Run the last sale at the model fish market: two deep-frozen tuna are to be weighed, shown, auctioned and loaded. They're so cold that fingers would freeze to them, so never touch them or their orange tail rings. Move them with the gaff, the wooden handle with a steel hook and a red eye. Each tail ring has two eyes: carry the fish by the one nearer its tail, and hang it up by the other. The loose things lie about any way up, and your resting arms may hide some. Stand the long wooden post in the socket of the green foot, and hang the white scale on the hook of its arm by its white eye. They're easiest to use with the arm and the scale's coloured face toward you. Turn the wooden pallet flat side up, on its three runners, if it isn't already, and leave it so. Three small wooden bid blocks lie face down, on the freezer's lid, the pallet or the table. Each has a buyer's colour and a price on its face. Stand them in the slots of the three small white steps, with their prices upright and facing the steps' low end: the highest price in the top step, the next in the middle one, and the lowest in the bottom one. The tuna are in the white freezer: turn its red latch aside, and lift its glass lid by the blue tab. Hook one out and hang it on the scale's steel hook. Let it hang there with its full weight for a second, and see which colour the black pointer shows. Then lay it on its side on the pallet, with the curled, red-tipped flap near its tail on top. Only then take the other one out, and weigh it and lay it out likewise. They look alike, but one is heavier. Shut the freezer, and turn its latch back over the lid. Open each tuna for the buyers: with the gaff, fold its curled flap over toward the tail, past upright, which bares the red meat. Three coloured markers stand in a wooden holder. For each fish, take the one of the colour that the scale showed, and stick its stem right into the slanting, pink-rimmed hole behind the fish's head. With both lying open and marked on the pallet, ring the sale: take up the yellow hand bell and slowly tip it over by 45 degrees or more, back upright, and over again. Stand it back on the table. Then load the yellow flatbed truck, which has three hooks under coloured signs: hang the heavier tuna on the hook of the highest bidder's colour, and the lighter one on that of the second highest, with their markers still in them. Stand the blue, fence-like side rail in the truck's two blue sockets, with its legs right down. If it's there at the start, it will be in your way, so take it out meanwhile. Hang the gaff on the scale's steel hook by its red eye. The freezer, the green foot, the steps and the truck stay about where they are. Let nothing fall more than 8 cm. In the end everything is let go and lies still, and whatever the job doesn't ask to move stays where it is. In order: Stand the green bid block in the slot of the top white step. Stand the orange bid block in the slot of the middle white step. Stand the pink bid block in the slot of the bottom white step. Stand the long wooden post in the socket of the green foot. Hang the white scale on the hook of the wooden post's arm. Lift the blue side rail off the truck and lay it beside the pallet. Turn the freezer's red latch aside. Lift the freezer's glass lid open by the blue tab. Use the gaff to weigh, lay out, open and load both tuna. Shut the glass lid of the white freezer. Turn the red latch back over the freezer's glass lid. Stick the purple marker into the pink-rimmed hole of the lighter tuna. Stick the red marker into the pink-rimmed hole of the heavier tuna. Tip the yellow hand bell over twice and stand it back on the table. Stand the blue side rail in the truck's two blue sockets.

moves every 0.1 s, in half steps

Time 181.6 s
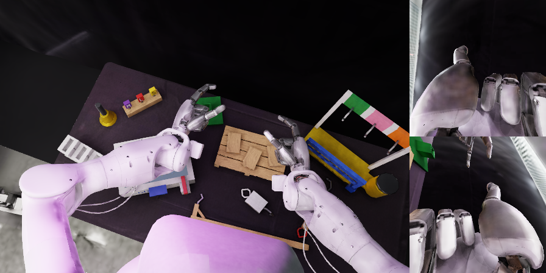C570 R545716335423496564450442436094e600677226 L506707354595486529482552583097e408676281

L495492505e498500499
L482470519503496497500e489498497
L464440538509490496500e482496492
L445414552513486495500e472492488
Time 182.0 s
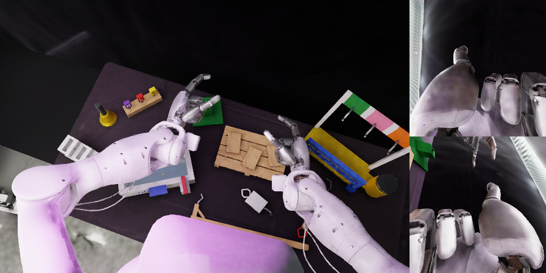C570 R545716335423496564450442436094e600677226 L502700359593483532480550584097e406676280

L424390561517484494500e465490484
L406370562521480495500e460486479
L390354557525478494500e458482477
L378344550526476498500e457480475
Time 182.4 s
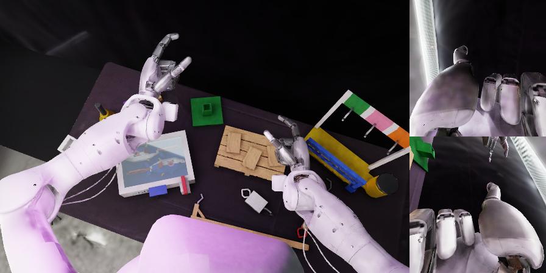C570 R545716335423496564450442436094e600677226 L479667373586471543468535588097e396672275

L373338537527474500500e457478473
L373338520529474501500e459476473
L382346504528476504500e463476474
L396362494523480503500e467476475
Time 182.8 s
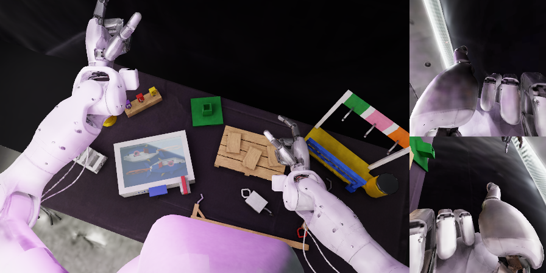C570 R545716335423496564450442436094e600677226 L453633376577462551451516586097e388667270

L415386488521482503500e474480479
L437416484515486505500e482484484
L465452490509492502500e489490490
L489482497e497496497
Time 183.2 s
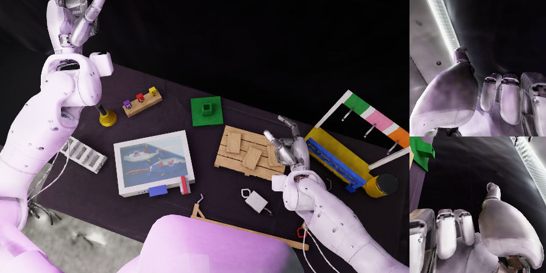C570 R545716335423496564450442436094e600677226 L442618374574459553444507583097e385664267

L498496499
hold
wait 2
R500496500e500502500
R499484504504502501500e499504496
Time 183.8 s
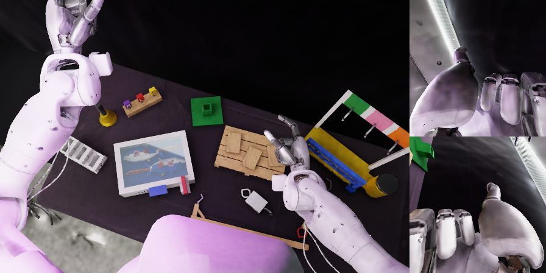C570 R545715335424496564450442436094e600678226 L442617374574459553444506582097e384664267

R502466508509504504500e499508494
R502450510512506505500e500512490
R509436512515508505500e499516486
R517424512520512506500e500518482
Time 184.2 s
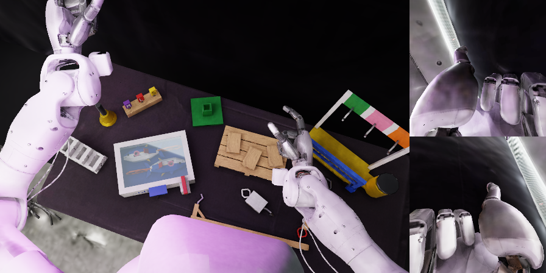C570 R546705337426487567449446433094e600680224 L442617374574459553444506582097e384664267

R529414509522514505500e499518480
R540404505524516505500e500518475
R553396499524520505500e500520473
R565392495526522504500e499520471
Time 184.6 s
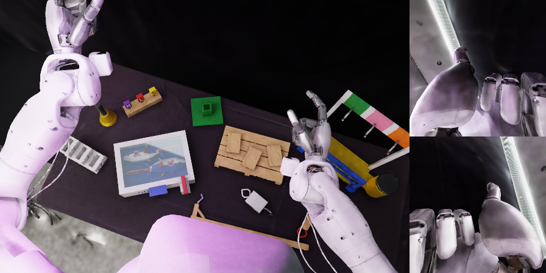C570 R556680338438470572441458431094e600685218 L442617374574459553444506582097e384664267

R575392486527524502500e499518471
R583392476527526500500e501516469
R587396469525528500500e501514469
R589402460524528498500e501512469
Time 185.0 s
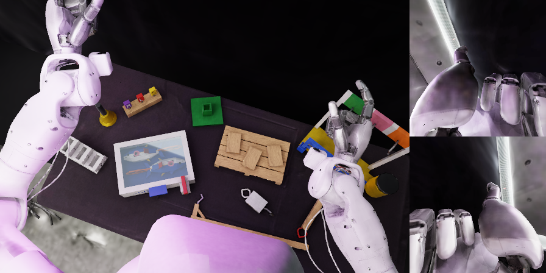C570 R574657332453454576427472438094e600688211 L442617374574459553444506582097e384664267

R588408454524528496500e501512469
R580416450520528497500e500510473
R572428450518524498500e500508473
R563440452516522496500e501506477
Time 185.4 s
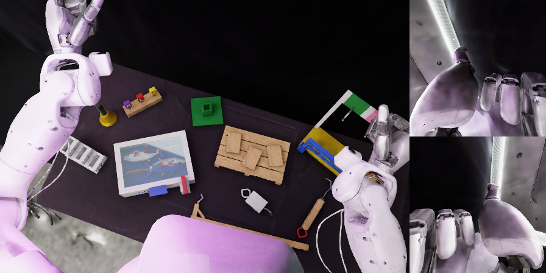C570 R591639322467443576415482450094e600690206 L442617374574459553444506582097e384664267

R547450458513518495500e500504482
R534466469510512498500e501502487
R521482483504508499500e501500494
R507494494e500500498
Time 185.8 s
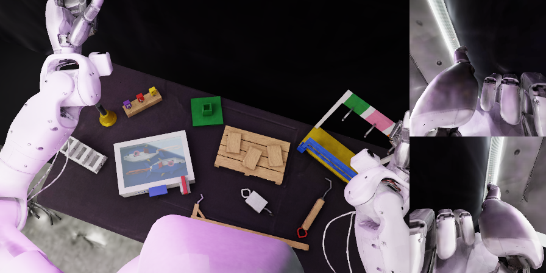C570 R597633316472440575411487456094e600691203 L442617374574459553444506582097e384664267

hold
hold
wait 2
R495502503499498496500e500500500
R474508512499492486500e501498504
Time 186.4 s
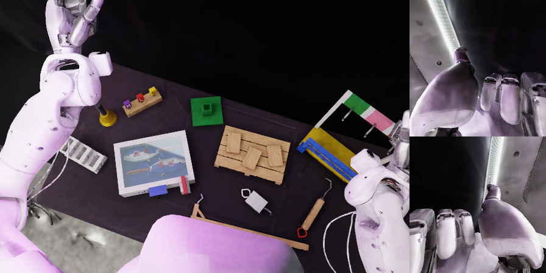C570 R596633317469441575411489455094e600690203 L442617374574459553444506582097e384664267

R450518524495486472500e502494510
R430532535491482461500e505492511
R413552541484476452500e506488515
R403578542478472444500e506486515
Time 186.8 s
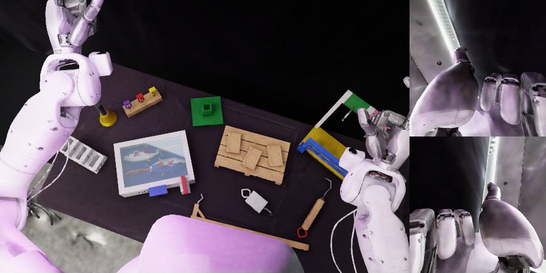C570 R579644325441463572420513441094e601688206 L442617374574459553444506582097e384664267

R403604540473470439500e506486517
R411628532469470438500e506484517
R427648522464472437500e506484515
R449660510460474438500e506484515
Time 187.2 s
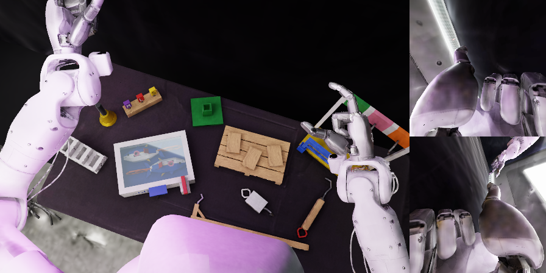C570 R561674330420516558447527420094e602685210 L442617374574459553444506582097e384664267

R473658498459476442500e505484513
R495644489461482448500e505486511
R508622484467488457500e504488509
R513590485474490467500e504490507
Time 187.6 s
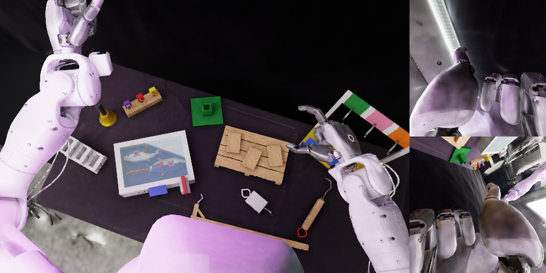C570 R560703328428558538467519408094e603682212 L442617374574459553444506582097e384664267

R510550491485494481500e501494506
R505516497495498495500e500498502
hold
hold
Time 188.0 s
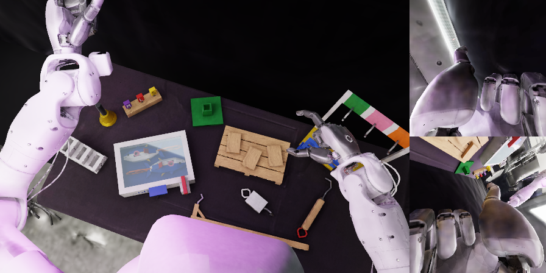C570 R561708327431564534470517406094e603682213 L442617374574459553444506582097e384664267

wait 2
R489514498497498495500e499500504
R464550496486490477500e493498522
R444588489475480457500e488496544
R444610483471474439500e483490558
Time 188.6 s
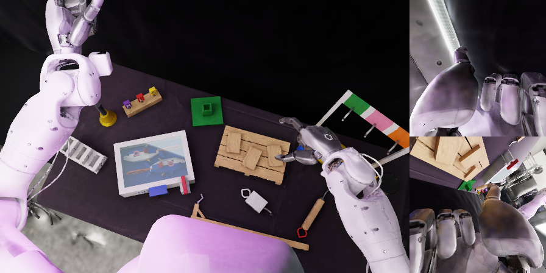C570 R553722325447583517483509402094e601681219 L442617374574459553444506582097e384664267

R463612482471474423500e479482567
R493592487478478417500e477476565
R519564495487482421500e479474557
R532536503494486433500e482476545
